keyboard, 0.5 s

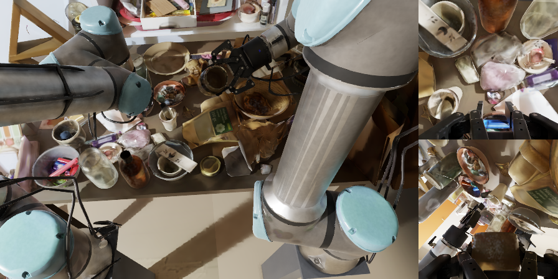R -3 531 518, -86 34 -39, 52 56 -65, 66. L -230 641 503, 0 100 0, -100 0 -10, 39. Camera 724, -1 85 53, 100 1 0

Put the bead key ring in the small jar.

R> x40 L> d1 f2 x1
